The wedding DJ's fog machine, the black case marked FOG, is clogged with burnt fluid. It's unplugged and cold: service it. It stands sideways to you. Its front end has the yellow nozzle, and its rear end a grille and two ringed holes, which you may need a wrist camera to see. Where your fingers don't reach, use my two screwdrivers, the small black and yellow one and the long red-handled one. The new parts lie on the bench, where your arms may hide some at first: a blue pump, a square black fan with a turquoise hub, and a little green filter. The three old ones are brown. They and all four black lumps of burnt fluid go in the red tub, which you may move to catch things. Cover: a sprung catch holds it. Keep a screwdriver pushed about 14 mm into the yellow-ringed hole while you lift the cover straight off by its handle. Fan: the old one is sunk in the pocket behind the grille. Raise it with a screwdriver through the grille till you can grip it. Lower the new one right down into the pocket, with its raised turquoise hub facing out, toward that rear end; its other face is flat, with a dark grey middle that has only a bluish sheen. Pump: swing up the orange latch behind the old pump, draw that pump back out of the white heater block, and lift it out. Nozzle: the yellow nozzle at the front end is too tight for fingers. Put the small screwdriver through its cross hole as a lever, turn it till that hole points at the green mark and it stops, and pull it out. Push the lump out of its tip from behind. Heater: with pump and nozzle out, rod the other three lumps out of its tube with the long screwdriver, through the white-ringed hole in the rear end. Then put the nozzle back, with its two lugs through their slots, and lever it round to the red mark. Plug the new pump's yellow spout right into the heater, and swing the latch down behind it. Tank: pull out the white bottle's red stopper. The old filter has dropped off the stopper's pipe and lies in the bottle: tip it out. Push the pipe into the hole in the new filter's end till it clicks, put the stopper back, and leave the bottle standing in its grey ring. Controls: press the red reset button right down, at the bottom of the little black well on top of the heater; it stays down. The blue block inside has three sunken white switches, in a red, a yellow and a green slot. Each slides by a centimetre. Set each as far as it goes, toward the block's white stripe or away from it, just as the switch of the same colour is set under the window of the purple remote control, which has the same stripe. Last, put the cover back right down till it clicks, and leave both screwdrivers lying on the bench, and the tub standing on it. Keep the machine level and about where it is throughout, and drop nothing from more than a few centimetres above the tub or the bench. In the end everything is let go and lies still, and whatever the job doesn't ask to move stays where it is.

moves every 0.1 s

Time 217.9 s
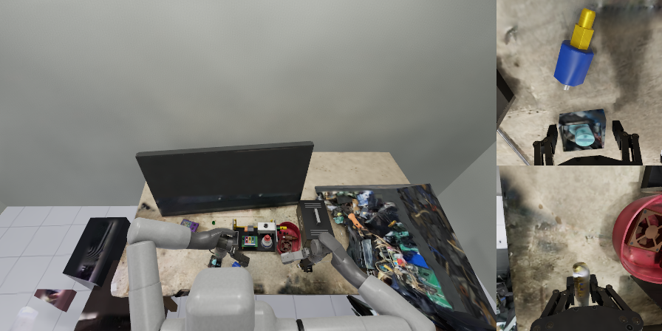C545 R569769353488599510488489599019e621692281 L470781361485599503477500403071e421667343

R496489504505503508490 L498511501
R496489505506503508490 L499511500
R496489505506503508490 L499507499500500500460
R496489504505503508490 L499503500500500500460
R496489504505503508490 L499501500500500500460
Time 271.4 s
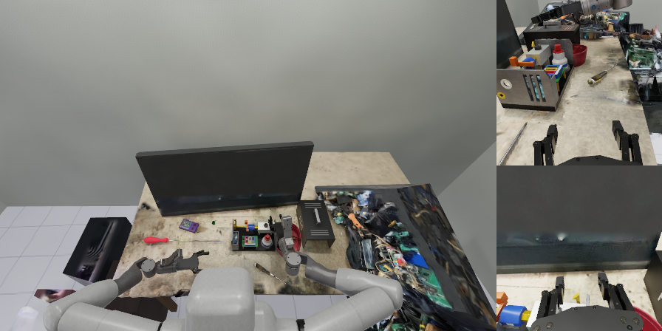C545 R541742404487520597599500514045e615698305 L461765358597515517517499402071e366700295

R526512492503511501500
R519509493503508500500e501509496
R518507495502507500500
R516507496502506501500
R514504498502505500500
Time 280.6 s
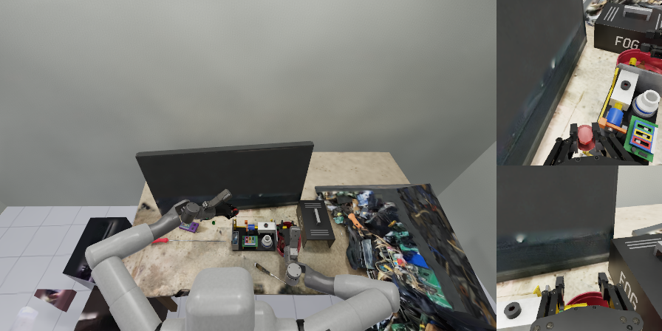C545 R555747400506512599600500494045e615703304 L493737412574554541547502412018e389679331

L399514518497494502490e464511465
L411515509497494502490e471510468
L431514502497495502490e479508474
L458510499498497501490e488505484
L483504500e495502494
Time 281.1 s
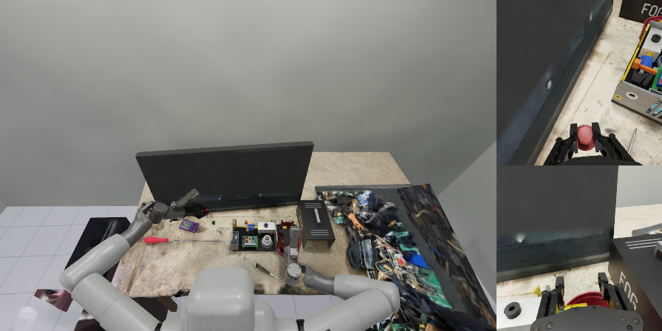C545 R555747400506512599600500494045e615703304 L454743416569558544553500415018e376684317

L496501500
hold
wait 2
R495500498 L500506500
R491501496 L501511500
R486501494500500501500 L501515501
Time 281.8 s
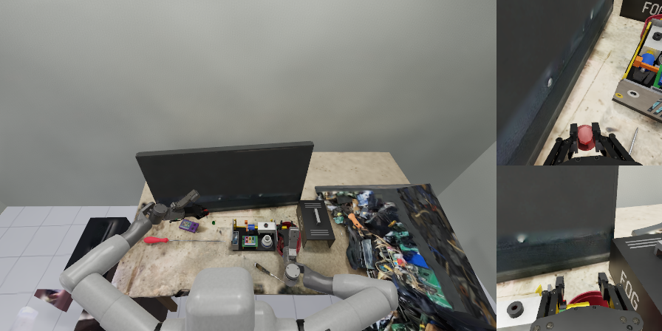C545 R553747399507512599600500493045e614704306 L454745416569557544553500415018e376684317

R486502494 L500516501
R485502494 L500516501
R486502494500500500500 L500516501
R485502493e494515505 L501516501
R485502493500500500500e495516503 L500516501
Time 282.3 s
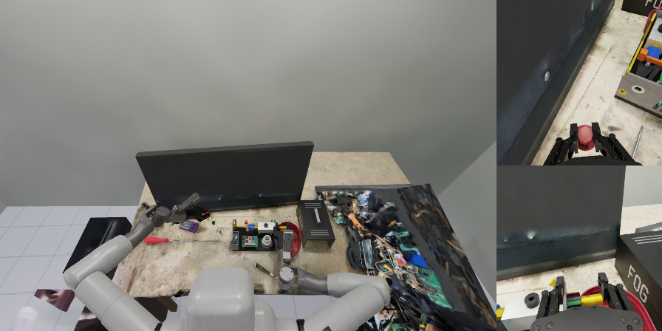C545 R548748397508511599600500492045e612707309 L455751416569557544553500415018e377686318

R487502493 L500516500
R486502494 L500516501
R486501494500501500500e495536485 L501516501
R487503493e494543479 L501516501
R489506492499502502500 L500511500
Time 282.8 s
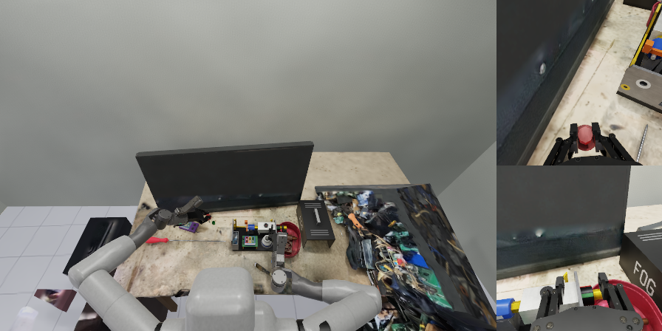C545 R541748394510510599600499490045e609722305 L455758417569557544553500415018e378688320

R488505492499502502500 L499505500
R488504493500503501500e483543478 L499502500
R489505493500504501500e479545476
R490507493500505501500
R490505494500506501500
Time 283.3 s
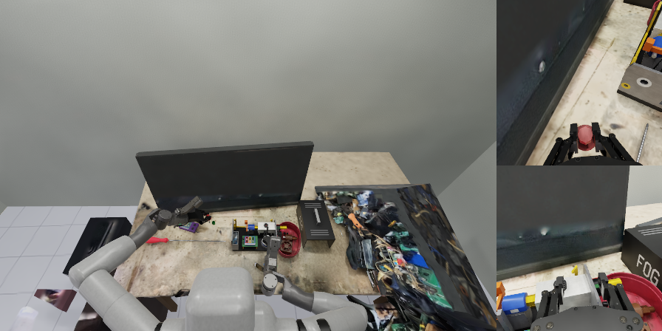C545 R536748391515508599599500485045e601739297 L455759417569558544553500415018e378688321

R494505496500504500500e477530480
R496506497500506501500
R496505497501509500500
R493504496501508500500e459532478
R495507496500508501500
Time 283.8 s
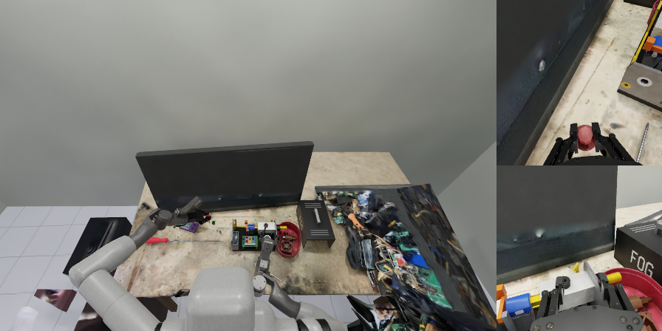C545 R533749389528505596596500472045e584755286 L455759417569558544553500416018e378688321

R496508497501508501500
R496506498501507500500e469515485
R497506498500505500500
R499506499
R500505500e485506485
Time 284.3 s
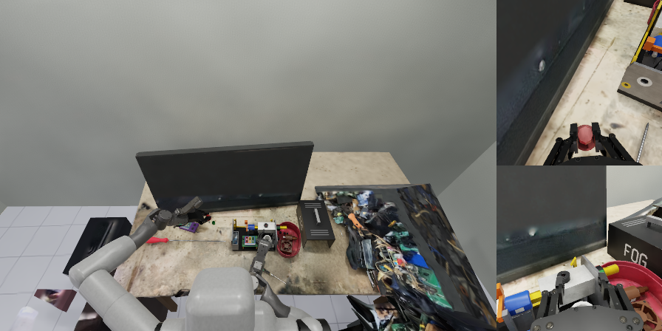C545 R531751389535503593593500464045e573761281 L455759417569558544554500416018e378688321

R499505500500501500500e481507480
R501509498499503500500
R500506499
R500503500e486503486
R499503500e483504482
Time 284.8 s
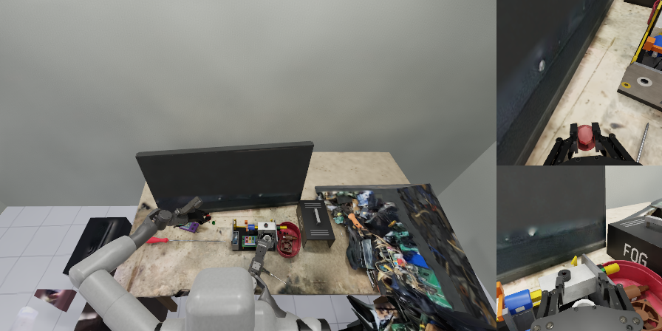C545 R531753388537502593593500463045e567763275 L455759417569558544554500416018e378688321

R502507499
R501506500
R500504500e486501486
R500505500e482502482
R502508499
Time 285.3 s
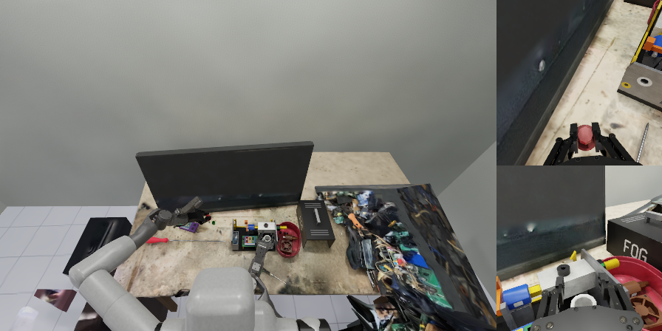C545 R531756388537503593593500462045e560764268 L455759417569558544554500416018e378688321

R502505500
hold
Re493500495
Re493500495
hold
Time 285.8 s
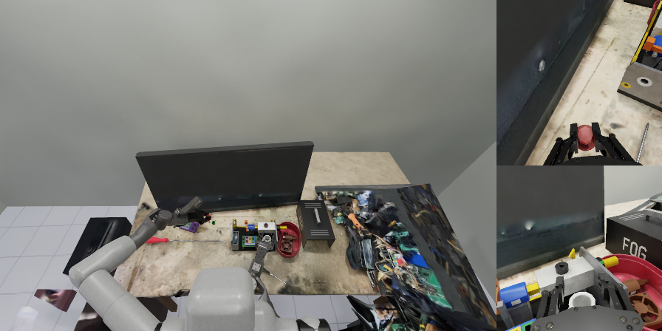C545 R531756388538503593593500462045e559764266 L455759417569558544553500416018e378688321

hold
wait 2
R499504500 L503501503
R499509500 L506502506
R500512500 L508502507
R500512500e493500493 L509502507
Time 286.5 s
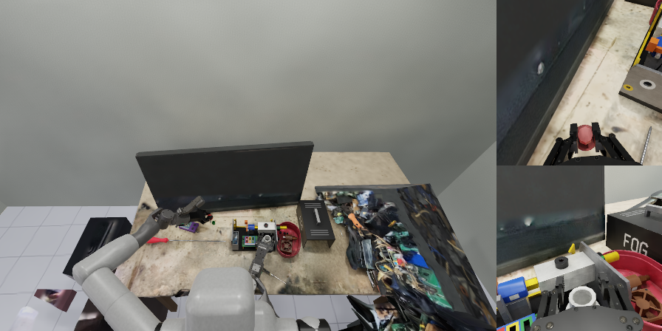C545 R531759388538503593593500462045e559764266 L457760418569558543553500415018e379689323

R500512500e492500493 L509502507
R500512500 L508502507
R500507500 L504500505
R500506500 L502501503
R500507500 L501503503
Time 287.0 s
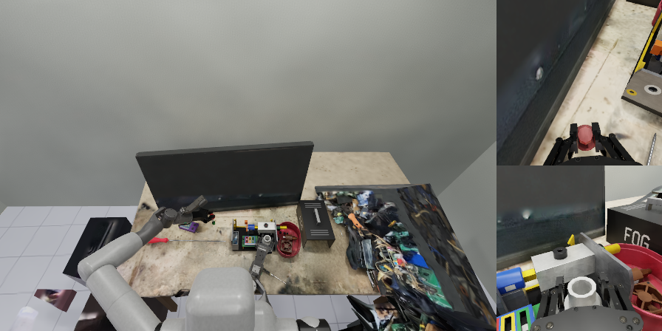C545 R531764388538503593593500462045e557764265 L460762420569558543553500415018e382689326

R500506500 L501503502
R500503500500500500460
R500501500500500501460
R500500500500500500466 L501501501
R500500500500500500466 L501504501
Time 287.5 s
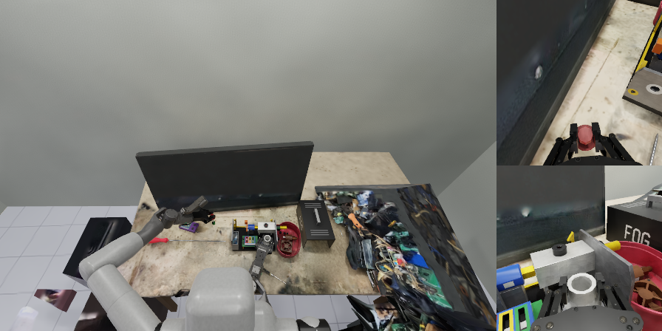C545 R531765388538503593593500462036e557764265 L460763420569558544553500415018e382690326

R500500500500500500466 L500504501
L499504501
L500504500
L500505499
L500504500
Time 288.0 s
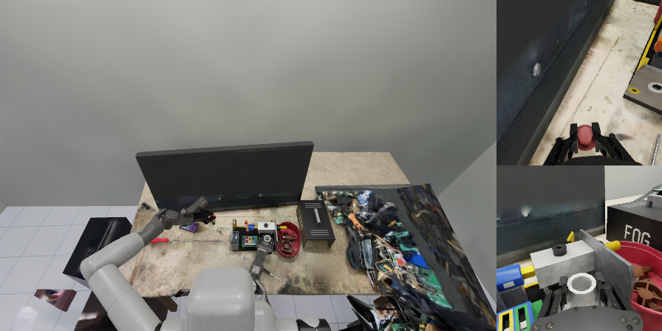C545 R531765388538503593593500462036e557764264 L460765421569558544553500415018e382691327

R500498500 L500504500
R500497500 L500503500
R500495500 L499504500
R500494500 L499505500
R500494500 L499505500
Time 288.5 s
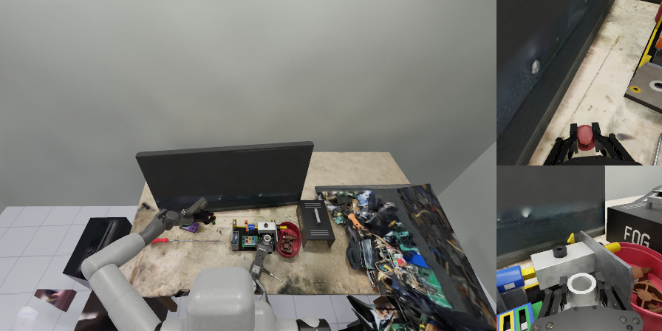C545 R531764388538504593593500462036e557764264 L460767421569558544553500415018e383691327

R500494500e496500497 L499504500
R500494500e496500497 L499504500
R501494499 L500504500
R501493500 L500504500
R500494500 L499504500
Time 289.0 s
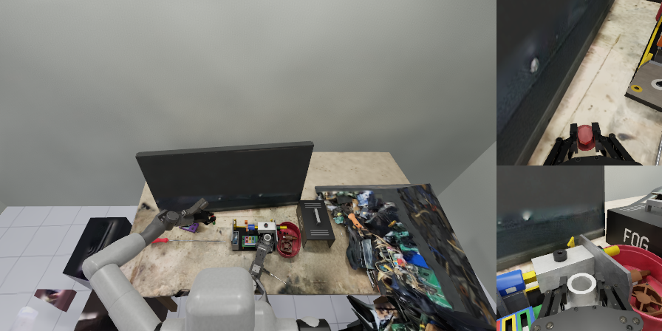C545 R531762388538504592593500462036e556764263 L460768421569557544553500415018e383692327

R500496500 L499504499
R500497500 L499504499
R500497500 L499504499
R500497500 L499504499
L499504499
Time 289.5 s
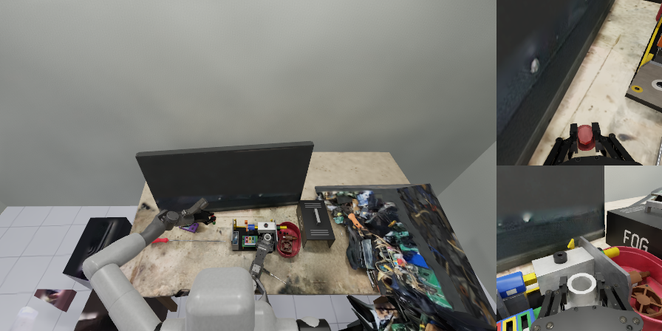C545 R531762388538504592593500462036e556764263 L460768421569557544553500415018e383692327

L499504499
L498504499
L498504498
L498504498
L498504498
L499504499
L499504499
L498504498
L498504498
L498504498
R500495500 L498499498
R500490500 L498493498
R500487500 L499489499
R500487500 L500485500
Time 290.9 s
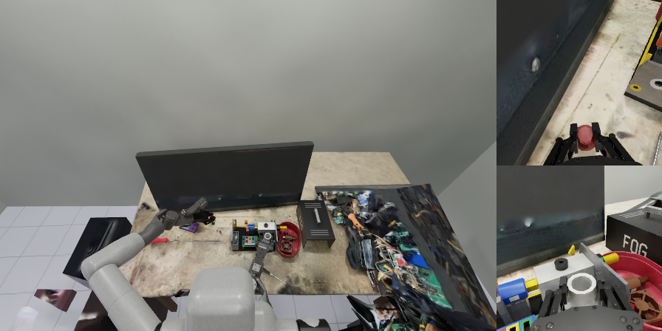C545 R531758388538504593593500462036e556764264 L460766420568558544554500416018e382691327

R500487500 L501483500
R500487500 L502482499
R500487500 L503482498
R500486500 L503482496
R500486500 L502483496
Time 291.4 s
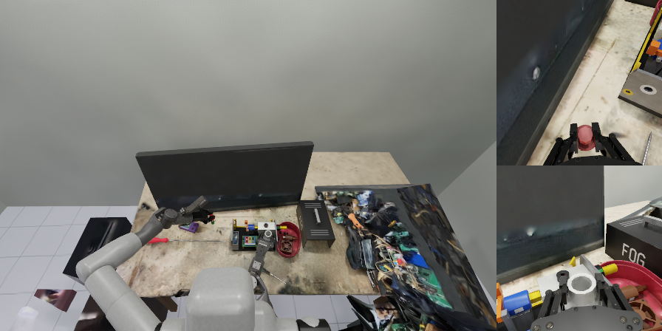C545 R531751388538504593593500462036e555764264 L460761418568559543553500415018e381688324

R500487500 L503483495
R500487500 L503483495
R500487500 L503482495
R500487500 L502482495
R500487500 L502482495
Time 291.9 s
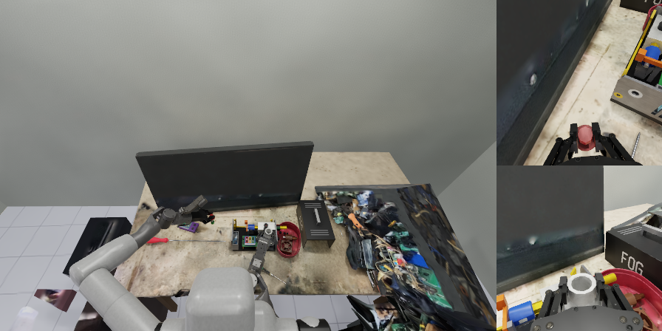C545 R531745388538504593593500462036e554764265 L461755415568559543553500416018e378686321

R500487500 L503483495
R500486500 L503483495
R499492500 L502486496
R499497500 L502488498
L502490499
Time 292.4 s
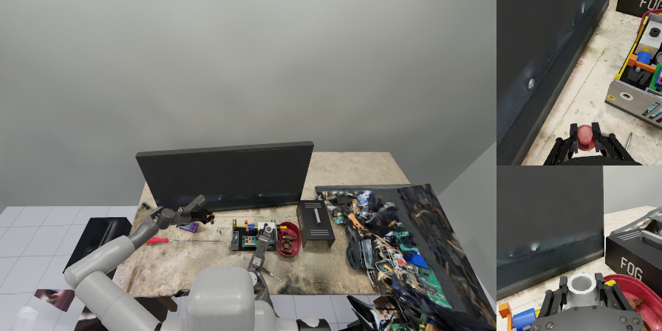C545 R531741388538503593593500462036e553765266 L461751413569559543553500415018e377685318

L502490499
L501491499
L501491499
L502491499
L502491499
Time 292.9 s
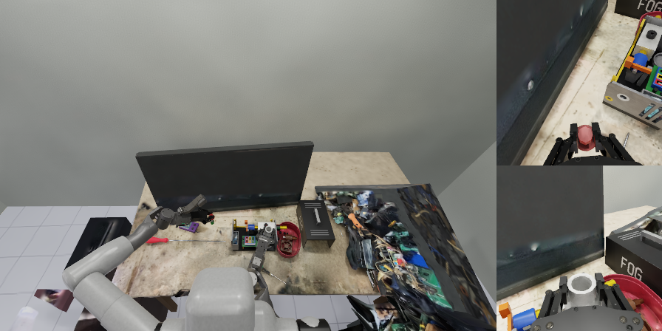C545 R531741388538503593593500462036e553765266 L461749411569559543553500415018e376685317

L502491499
L501491499
L502490499
L502491499
L502492500
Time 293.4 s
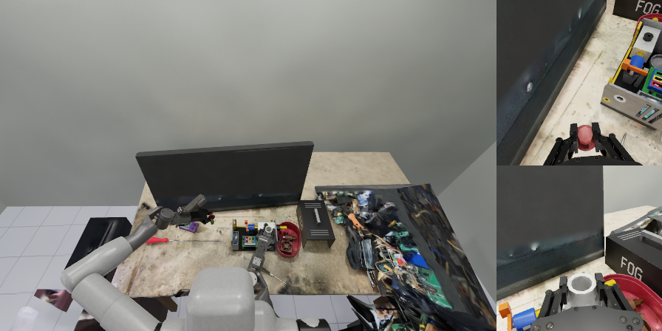C545 R531741388538503593593500462036e553765266 L462747410569559543553500415018e376684316

L501494500
L501494501
L501495501
L501495501
L501495501
L501496501
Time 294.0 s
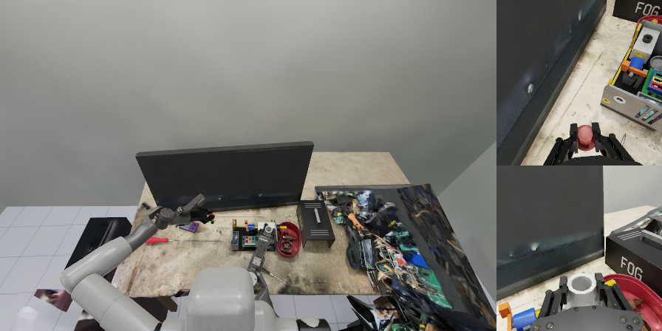C545 R531741388538503593593500462036e553765267 L462746411569558544554500416018e375684316

L500498500
L500499500
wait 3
R501496506496495495490
R501492512493489490490
R504486514493487489490
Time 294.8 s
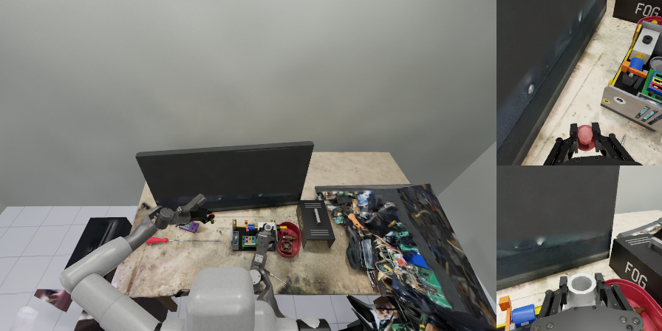C545 R530740391528508596596489473036e558764269 L462746411569558544554500416018e375684316

R504486514492487488490
R503485514492488488490
R504485514493488488490
R503485515493487489490e532491531
R504484515493487488490
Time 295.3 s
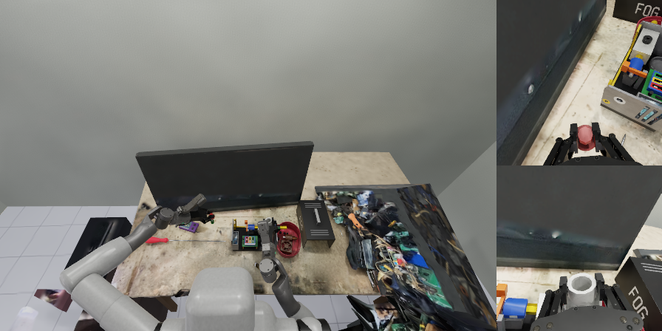C545 R530737398507521598594467500036e572761281 L462746411569558544554500416018e375684316

R504482515494488488490
R504483514493488488490
R505485513493487488490
R506484513494488488490
R508489513495489487490
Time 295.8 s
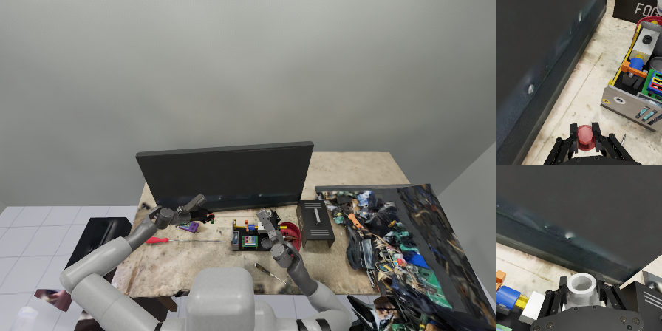C545 R530732404489535593583451528036e592746299 L462746411569558544554500416018e375684316

R510489513496488485490
R508494509494488487490
R510495507495488487490
R511499504496488488490e532442501
R514502503497489487490e526446496
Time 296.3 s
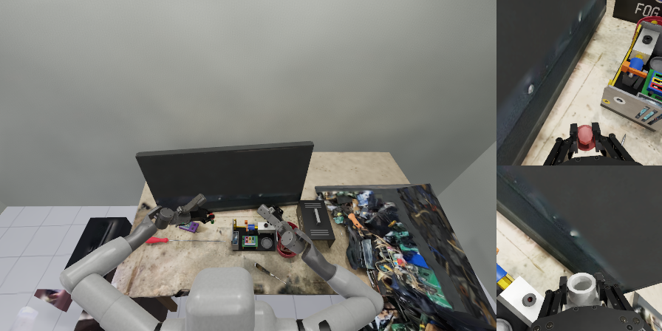C545 R533731407477547585561439550036e610720304 L462746411569558544554500416018e375684316

R515506499497489487490
R515509496498489488490
R518516490500489489490
R520522485500489490490
R521527480501491491490
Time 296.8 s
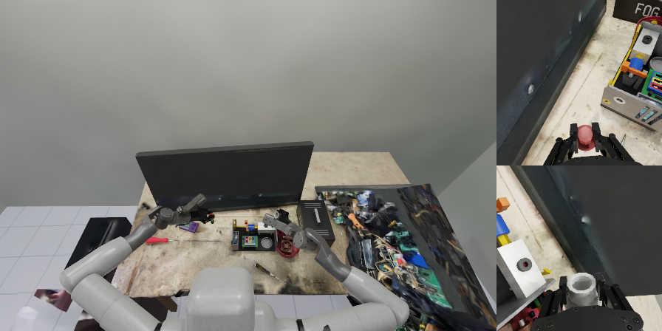C545 R540737404471552580538430560036e618705296 L462746411569558544554500416018e375684316

R519528478502492493490
R517530476502493494490
R518530477502493494490
R517530476502493494490
R518530476503494495490
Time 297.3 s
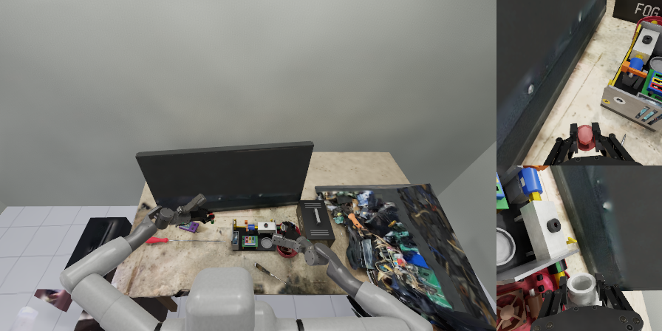C545 R549750393464550579520421558036e621693281 L462746411569558544554500416018e375684316

R512522483501496497490
R512522484501494494490
R513519485505492491490
R513519486503495493490
R507513491503494491490
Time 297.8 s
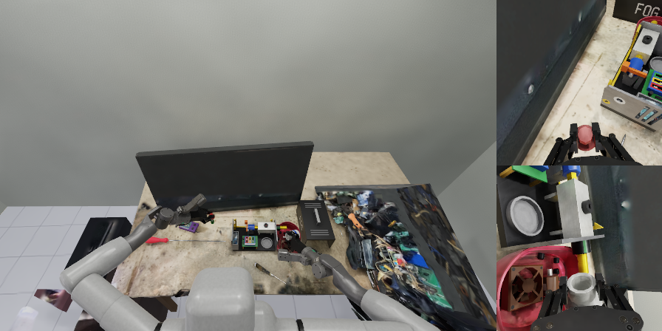C545 R554759386461549578504416554036e621688276 L462746411569558544554500416018e375684316

R505509495506491487490
R504507497506491486490
R503506499506491485490
R501505500507491485490
R501505500508491485490
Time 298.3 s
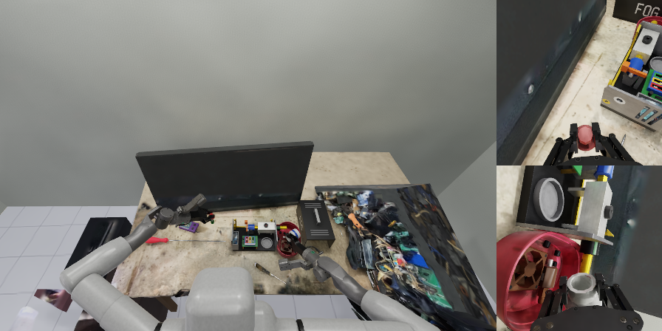C545 R555761385460549578472413540036e621688276 L462746411569558544554500416018e375684316

R501506499507491485490
R501508500507491485490
R501508500507491485490
R501509500507491485490
R501508500507491485490
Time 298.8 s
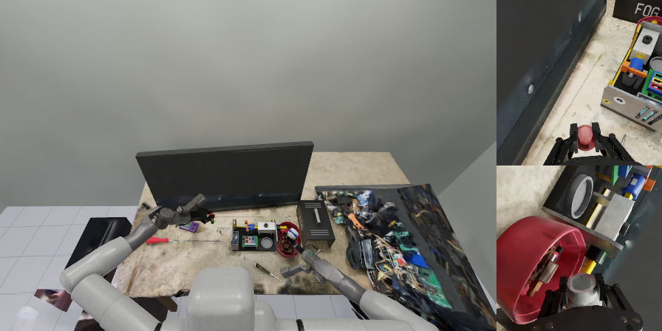C545 R555764385460549577445420522036e621690277 L462746411569558544554500416018e375684316

R501508500507492486490
R501505500504496492490
R501506499503495491490
R501506500506492487490
R501506500507491485490
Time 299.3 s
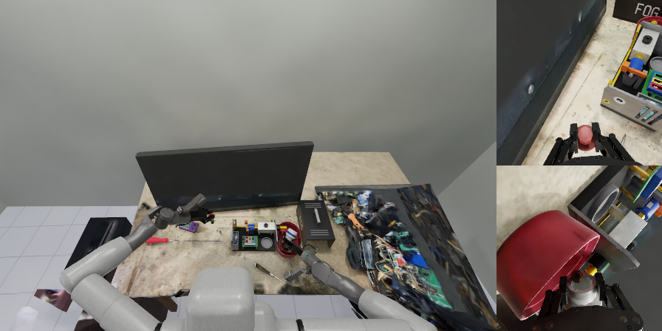C545 R555767385460549577424435503036e621691278 L462746411569558544554500416018e375684316

R501505499507491485490
R500504499507491485490
R501503500507491485490
R500502500507491485490
R501502500507491485490
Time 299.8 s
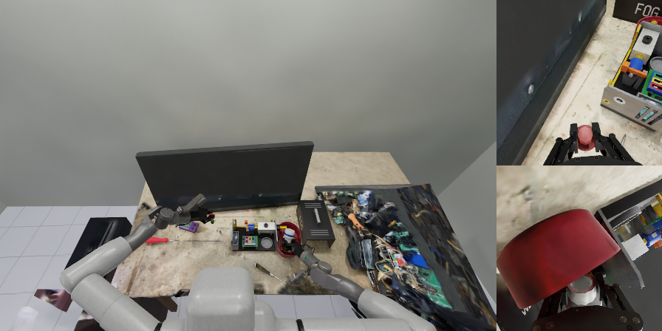C545 R555769385460550577411460480036e621692279 L462746411569558544554500416018e375684316

R500501500507491486490
R500501500508491486490
R501500500504495492490
hold
hold
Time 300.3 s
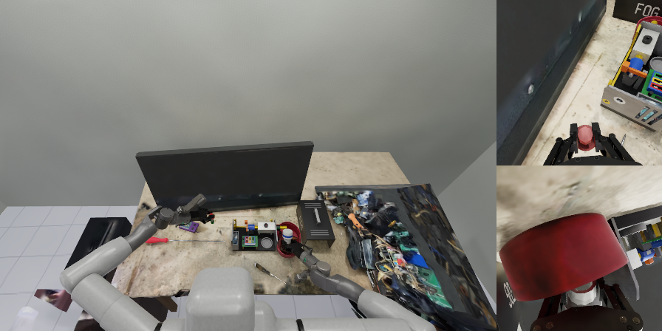C545 R554769385460550577408475469036e621692279 L462746411569558544554500416018e375684316

hold
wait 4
R500500500497504506490
R500500500494508512490
R499499500493509515490
R499499500493509515490
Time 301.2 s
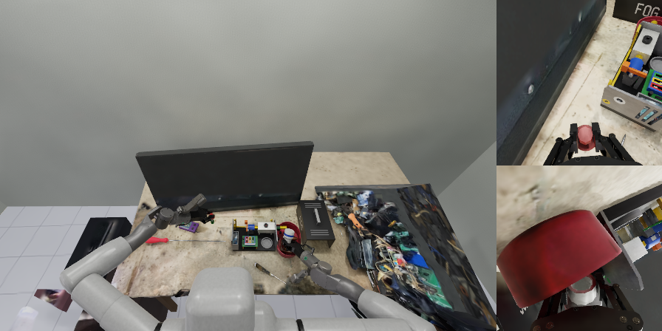C545 R555769385460550577411460480036e621692279 L462746411569558544554500416018e375684316

R501499500493510515490
R501499500492510515490
R500498499492509515490
R499497500493509515490
R499495500493509515490
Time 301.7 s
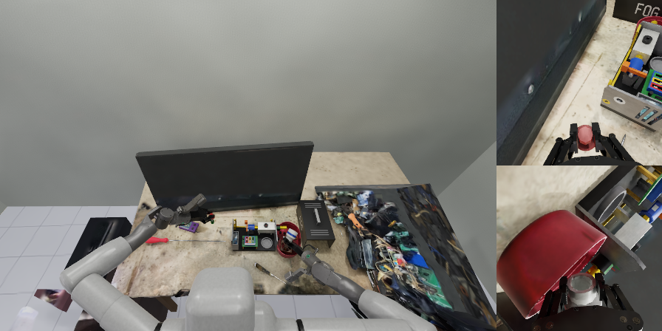C545 R555768385461550577426433506036e621691278 L462746411569558544554500416018e375684316

R498494500493509515490
R499492500493509514490
R498492500493509515490
R498491500494509515490
R499491499493509515490
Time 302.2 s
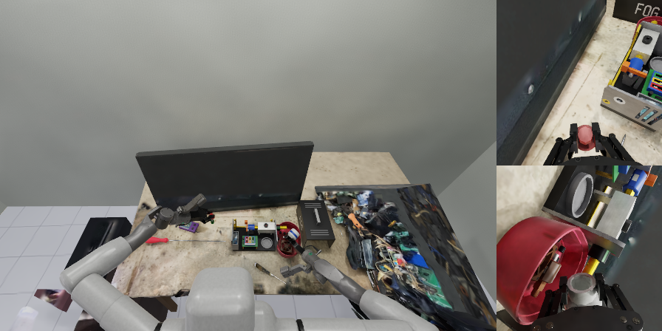C545 R555765385461550577450418528036e621689277 L462746411569558544554500416018e375684316

R499492499493509515490
R498492500493509515490
R498493500493509515490
R498493500493509515490
R498495500493509515490
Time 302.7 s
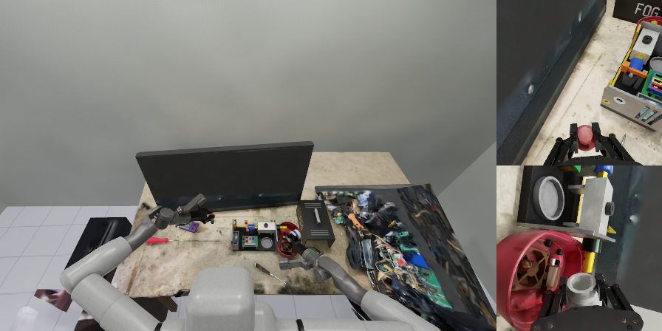C545 R556762385461550578478413545036e621688276 L462746411569558544554500416018e375684316

R498496500493509515490
R498496500494509515490
R497496500494509515490
R495493502497509515490
R493489504500510514490
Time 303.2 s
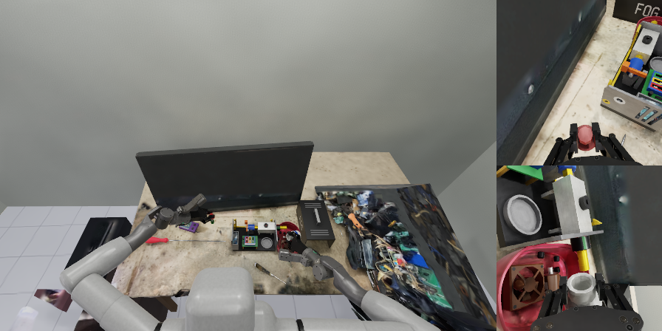C545 R555759387462546580514417554036e621688276 L462746411569558544554500416018e375684316

R490487506502511515490
R486484508504511515490
R486484509504511515490
R485483508504511515490
R486483508504511515490
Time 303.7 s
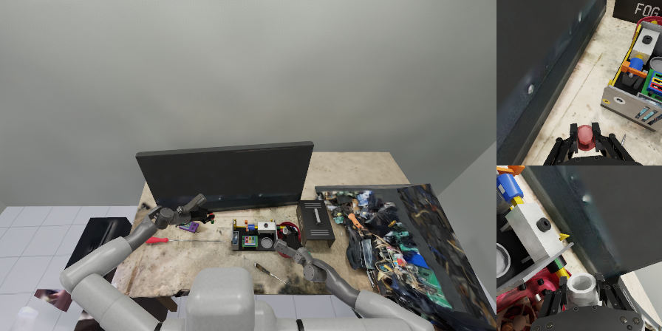C545 R551750392471531591547422542036e621694280 L462746411569558544554500416018e375684316

R485483508505511515490
R486484508505512515490
R485485507504511515490
R485486506504511515490
R485486505505511515490
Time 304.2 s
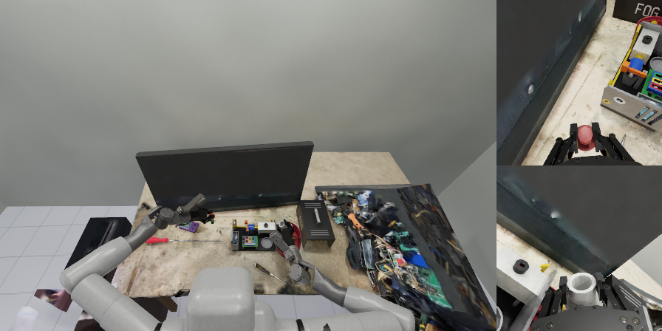C545 R546742396487517598573436521036e618707288 L462746411569558544554500416018e375684316

R484489503505511515490
R485490502504511516490
R486493500504511516490
R487494499505512515490
R487499497504512515490
